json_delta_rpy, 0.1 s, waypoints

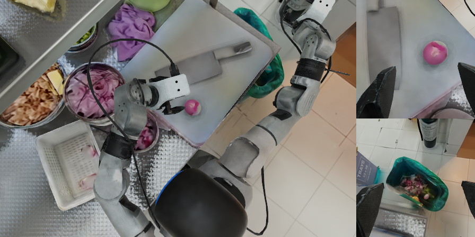R 83 -602 110, 23 -70 -68, -97 -17 -15, 81. L 217 -184 148, -31 -56 -77, -79 60 -12, 62. Camera 75 -4 870, 14 -18 -97, -79 -62 0

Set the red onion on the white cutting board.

{"right": {"position": {"x": -0.2, "y": -0.5, "z": -0.6}, "rotation": {"roll": 0.1, "pitch": -0.1, "yaw": 0.1}}, "left": {"position": {"x": -0.9, "y": -0.1, "z": 3.5}, "rotation": {"roll": -0.4, "pitch": 0.4, "yaw": -0.2}, "grip": 0.76}}
